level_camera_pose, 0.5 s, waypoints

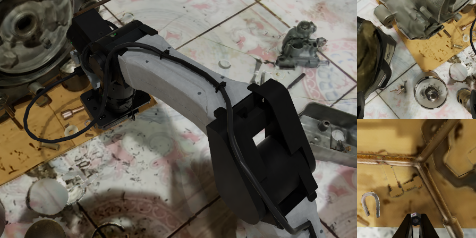R -71 694 418, -14 98 15, 81 2 59, 10. L -332 415 271, 2 90 44, 100 -3 2, 98. Camera 714, 6 85 52, 100 -7 0
R482674354486598515581502559010 L417604318502590544600497502098

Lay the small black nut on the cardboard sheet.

R479672355484597518581503558005
